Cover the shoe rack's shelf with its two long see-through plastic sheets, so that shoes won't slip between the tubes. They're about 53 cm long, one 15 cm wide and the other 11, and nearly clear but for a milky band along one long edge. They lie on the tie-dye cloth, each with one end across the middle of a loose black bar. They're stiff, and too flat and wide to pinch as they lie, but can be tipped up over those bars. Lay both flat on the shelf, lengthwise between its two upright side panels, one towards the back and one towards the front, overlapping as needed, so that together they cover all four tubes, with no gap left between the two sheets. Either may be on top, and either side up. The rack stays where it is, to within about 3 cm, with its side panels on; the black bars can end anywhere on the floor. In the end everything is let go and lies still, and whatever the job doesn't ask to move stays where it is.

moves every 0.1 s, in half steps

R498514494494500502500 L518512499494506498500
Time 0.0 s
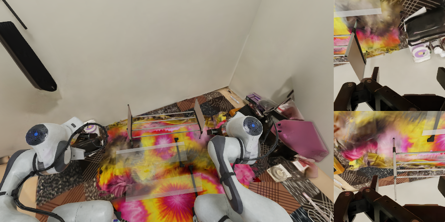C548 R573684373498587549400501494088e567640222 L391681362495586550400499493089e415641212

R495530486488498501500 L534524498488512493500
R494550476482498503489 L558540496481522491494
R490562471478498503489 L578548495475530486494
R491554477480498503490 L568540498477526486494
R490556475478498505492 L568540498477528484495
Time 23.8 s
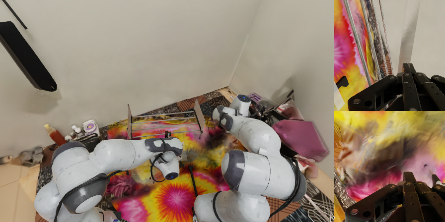C548 R600725403499600509400500494001e570614291 L501721400492533594512407534002e434618292

L489516606496500494498
L491518606496500494498
L491524604499500492498
L491530604499500490498
L494532594499502490498
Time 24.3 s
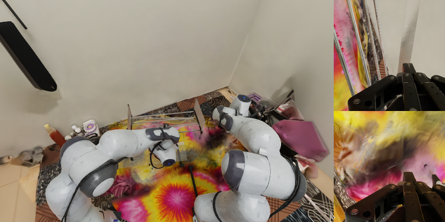C548 R600725403499600509400500494001e570614291 L498724417493533594509406533002e437622302

L494544590497502488498
L492550590497502486498
L493548578497502486498
L493552580499500484498
L493554580499500484498
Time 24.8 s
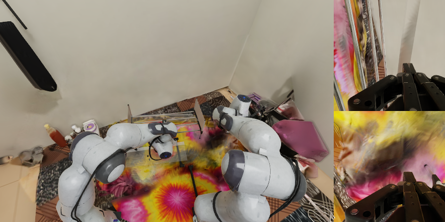C548 R600725403499600509400500494001e570614291 L496732431496533594501405533002e440628312

L493548572499502484498
L494546566497502486498
L492540558497502488498
L495534550497502490498
L495526540499502492498
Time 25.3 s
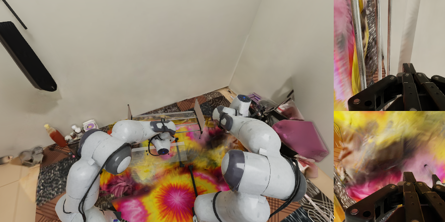C548 R600725403499600509400500494001e570614291 L495740441499532595494405532002e443635320

L496522532498500494498
L496520528
L494518524498502496498
L494516524
L491514519
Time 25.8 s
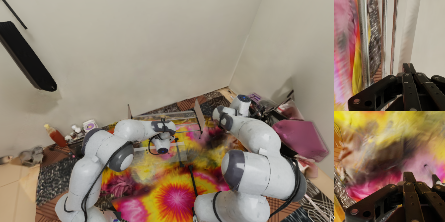C548 R600725403499600509400500494001e570614291 L495743444499532595491406532002e444638323

L491514519498500496498
L493514520
L493512520
L493510518
L493506514
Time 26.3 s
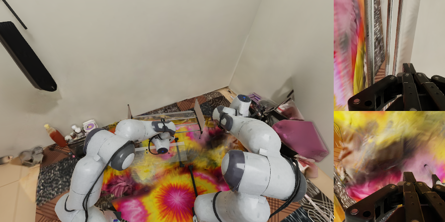C548 R600725403499600509400500494001e570614291 L495745445500532595490406532002e444639324

L493502512
L491500511
L491498511
L491498511
L491498511
L491500509
L493500508
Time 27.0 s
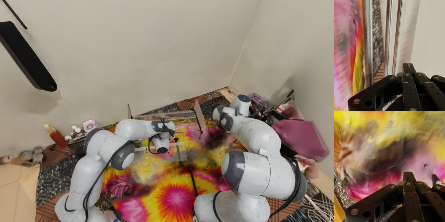C548 R600725403499600509400500494001e570614291 L495745446500532595490406532002e444640325

L496502506
hold
hold
hold
hold
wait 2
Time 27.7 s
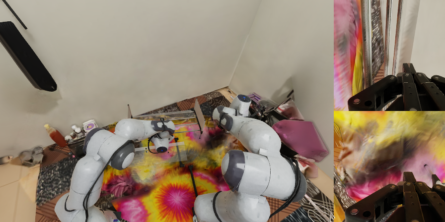C548 R600725403499600509400500494001e570614291 L494745446500532595490406532002e444640325

hold
hold
hold
hold
L500500498500500500514
L500500498500500500513
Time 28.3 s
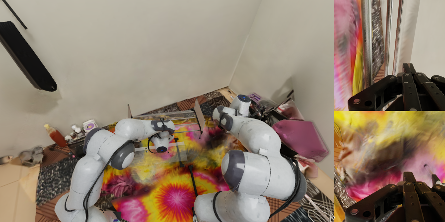C548 R600725403499600509400500494001e570614291 L494746447500533595490406532007e444640325

L500500498500500500513
hold
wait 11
R484510497 L503494488
R470522494 L504488476
R447536490498500500500 L507478454
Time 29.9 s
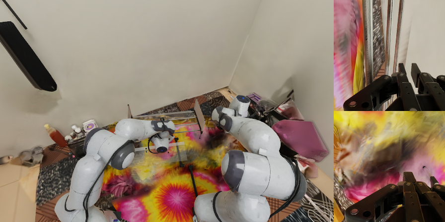C548 R599726402499600508400500493001e570614291 L495746446500533594490406533015e444640325

R431546489 L506466432
R442536492 L500462438
R442536492500502500500 L495450424
R444536492498502498500 L490446413
R446536494 L488448411502494500500
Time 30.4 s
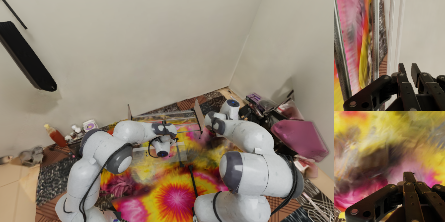C548 R587733400499600506400499493001e569614292 L499743437503534594490406534015e443635320

R442538494 L488446403502494500500
R442540496 L487446399502492500500
R442544494498502498500 L485444395502492502500
R440548494 L479450390502492504500
R438550496 L473456388504494506500
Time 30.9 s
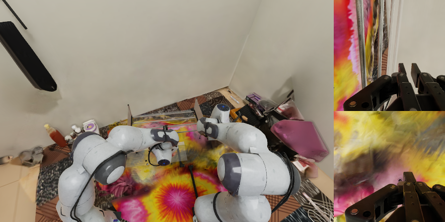C548 R576739397499600504400499493001e567614292 L501738421504534594489407534015e441628310

R442550500 L469464394503494508500
R442554500498504498500 L459478397503496512506
R442556502496504498500 L450490399503498514506
R442556504 L446496404503498514506
R442558504 L442504406503498516505
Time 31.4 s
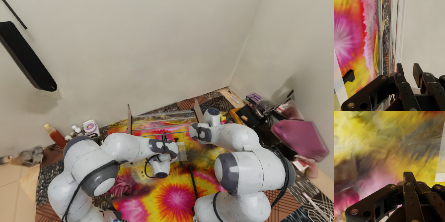C548 R563747394500600503400500493001e565614295 L498738402505534594494406535021e438622301

R440558504496502500500 L440508406503498516505
R440558502 L438510406503498516500
R455546507 L448500430503496510500
R455546507 L448500430505496510505
R452548505498504500500 L449500428505496510505
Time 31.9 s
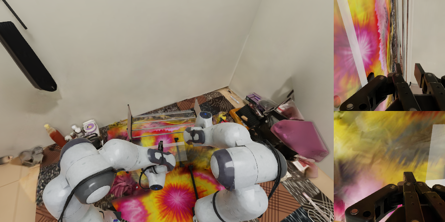C548 R554753392500600502400500493001e563615299 L492744389504535593502406535028e437620297

R442552502 L445506418505498512505
R452546503 L454498435505498510500
R456546505498502502500 L450498433505498510505
R460548505 L449500428505498510505
R458552505498502502500 L443504420505498512505
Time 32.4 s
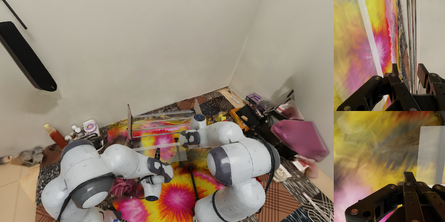C548 R547759391500600501400500492001e561616304 L487750377504536593509407536036e437620295

R456556503 L443512414505498512505
R458558503 L447512420507500512500
R464556504 L452510433507500510500
R474544506 L461502455505498508500
R476540506 L466506468506496506500
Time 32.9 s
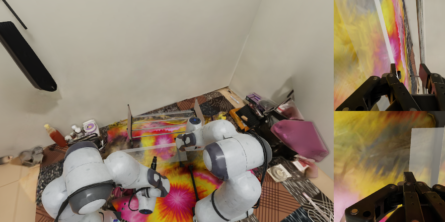C548 R542765390500600501400500492001e559618309 L481755365506536593515408535041e439620292

R477538509 L469510476506494506500
R475538508 L471514478506494506500
R475538508 L475518478506494506500
R477534509 L477516480504494506500
R479534509 L479514485504494506500
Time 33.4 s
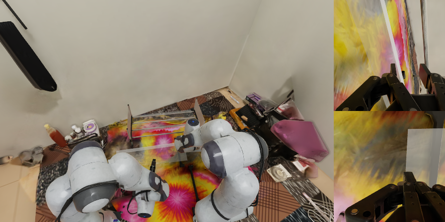C548 R540768389500600501400500492001e558619311 L480759361506536593517408535041e442621294

R479532509 L479512487506494506500
R479532509 L481512489506494506500
R479534509 L481514487506494506500
R481530511 L483510489504494504500
R483528511 L484504493504494504500
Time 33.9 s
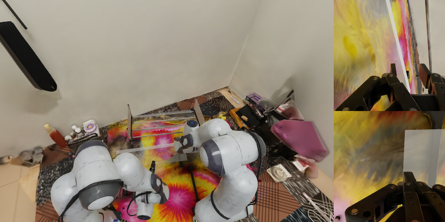C548 R538770389500600501400500492001e557619313 L479762359505536593518408535041e444623295

R485524511 L486498497506494504500
R485522511 L488494499506494504500
R487520513 L488494497506494502500
R487520513 L488494497506494502500
R487520513 L488494497506494504500
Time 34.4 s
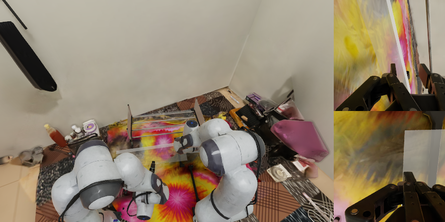C548 R538771389500600500400500492001e557620313 L478762359505536593518408535041e445623296

R487520513 L488494497504494504500
R487520513 L488496497504494504500
R487518511 L488496497504494504500
R491514509 L488496497504494504500
R495508508 L488496497504494504500
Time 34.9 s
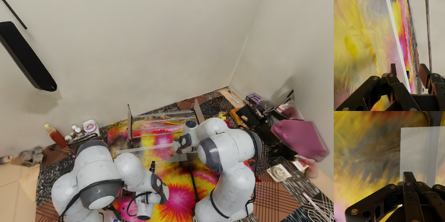C548 R536773389500600500400500493001e556621316 L478762359505536593518408534041e445623296

R500502506 L488496497504494504500
L490496497504496504500
L494496498
L496498500
L496498502
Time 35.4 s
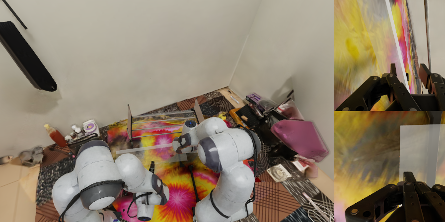C548 R536773390499600500400499494001e556621317 L477762359503535594518408534041e445623295

L496498502
L496498502
L496498502
L498498502
hold
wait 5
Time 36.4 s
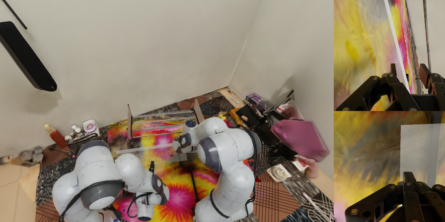C548 R536773390499600500400500494001e556621317 L477762359503535594519408533041e445623296

hold
R500504498
R498514498
R498522498
R498532498
R500538500
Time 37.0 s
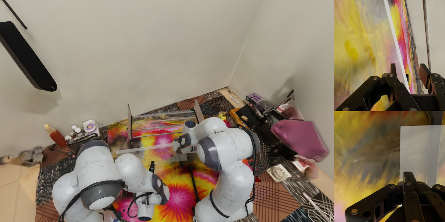C548 R536774390500600500400500493001e555621318 L477761359502534594519408533041e445623296

R500540502
R500532502
R500526504
R498522504
R498520504
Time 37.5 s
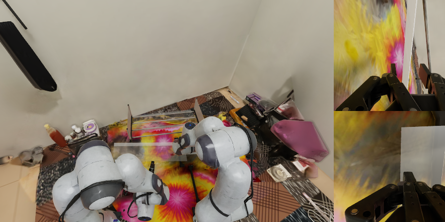C548 R536778390500600500400500493001e554623321 L477761359502534594519408533041e445623296

R498520504
R498522502
R498524502e497504508
R498526502e497504508
R498528502e497504508
R498528502e497504508
R498530502e497504508
R498530502e497504508
R498530502 L497502512
R498530502 L497506522
R498530502 L497506522
R498530502 L494510530
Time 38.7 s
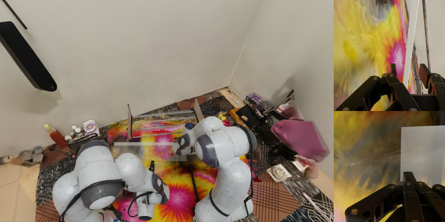C548 R536778390500600500400500494001e554623321 L477761360502534594519408533041e446624296

R498532502 L494512532
R498532502 L496512534
R498532502 L496512534
R498532502 L498512532
R498532502 L498512530
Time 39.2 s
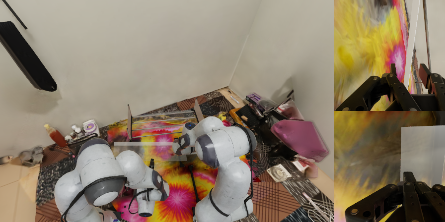C548 R536778390500600500400500494001e554623321 L476762364501534594519407533041e446625298

R498532502 L498512530
R498532502 L498510524
R498532502 L499508518
R498532502 L499508514
R498532502 L501508512
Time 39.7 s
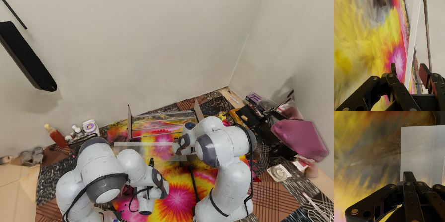C548 R536778390500600500400500494001e554623321 L476763366501534594519407533041e446625299

R498532502 L501506512
R498532502 L501508512
R498532502 L499508512
R498532502 L499508512
R498532502 L499506512
R498532502 L499506512
R498532500 L499506512
R498532500 L499506512
R498532500 L499506512
R498532500 L497506510
R498532500 L498508504
R498534500 L500506500
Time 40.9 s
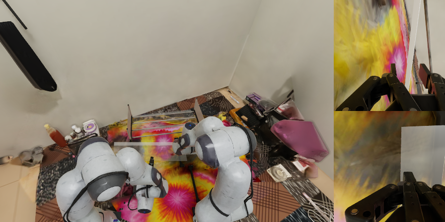C548 R536778390500600500400500494001e554623321 L475763368502534594520408533041e446625301

R498534500 L502504496
R498534500 L504502496
R498534500 L504502496
R498532500 L504502496
R498532500 L504502496
R498532500 L504500496
R498532500 L504500498
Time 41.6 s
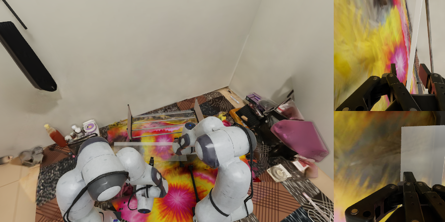C548 R536778390500600500400500494001e554623321 L475764367502535594520408533041e446625301

R498534500
R498534500
R498534500 L502498498500500498460
R498534500 L502500498500500498460
R498534500 L502500498500500498460
R498534500 L502498498500500498475
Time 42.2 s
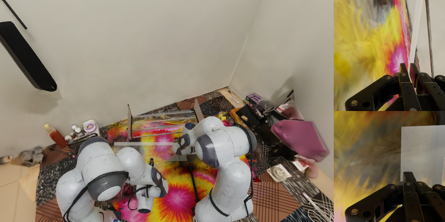C548 R536778390500600500400500494001e554623321 L475764367502535594520408533009e446625301

R498534500 L502498498500500498490
R498534500 L502498498500500498493
R498534500 L502498498500500498493
R498534500 L502498498500500498493
R498534500
R498534500
R498534500
R498534500
R498534500
R498534500
R498534500
R498534500
R498534500
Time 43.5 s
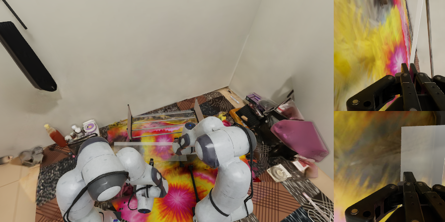C548 R536778390500600501400500494001e555623321 L475764367502535594519408534007e446625301

R498534500
R498534500
R498534500
R502512500
R506492498 L500496498
R516464499 L500486496
R528438498 L500476494
R530428496 L500472494
R552406495 L501448492
R571392493 L497428490504500504500
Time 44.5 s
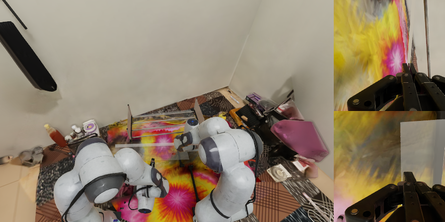C548 R541770392500600500400500495001e557620315 L478761367504534594517407533004e444624298

R595386494500496500514 L499404486507500509500
R609384493 L501390482511500513500
R614396497504496500518 L513384483515502515500
R614408499504496498507 L523382489519502515500
R606426503506494498520 L532396496517502515500
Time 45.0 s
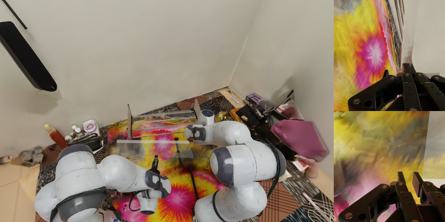C548 R559751394498600501400498497019e564615300 L485744366507528596520406526002e435618287

R600438505504494496516 L538412502517500515498
R584450505504494496516 L534430508513498515498
R584452509504494496519 L543440515513498513498
R587450512504492494516 L553444519513496513498
R582452509502492494516 L551450519513496513498
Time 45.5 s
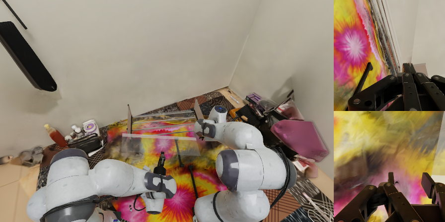C548 R573743398497600504400497497048e567614295 L497732366510521597524405518002e432616283

R586448510502492494520 L551454517511494513498
R590446510502494494516 L549462517511494513498
R584450507502494494515 L541474517509492513498
R582452505502494494519 L529486516507492512498
R574456503502494494516 L517496515505492512498
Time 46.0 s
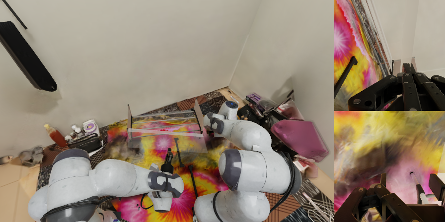C548 R585736401497600507400497497066e569614294 L506724368511516598526404512002e433616283

R566460502502494494515 L507502512503492512498
R558466500500494494500 L501502512503490510498
R544472497500494494500 L499502510503490510498
R540476495500494494507 L495504510503490510498
R536480494500494494507 L491506507503492510498
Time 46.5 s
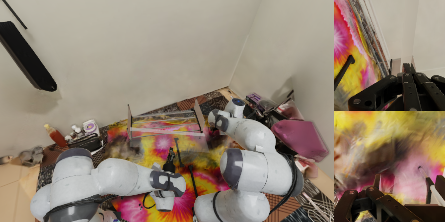C548 R593731403497600509400498497085e570614294 L509723369511515598527404512002e435617284

R537480492498494494507 L490506507501490510498
R537480492498494496500 L490506507501490510498
R537480492498494496500 L489506509501492510498
R536482494500494496500 L489506509501492510498
R532484494500494496500 L489506509501492510498
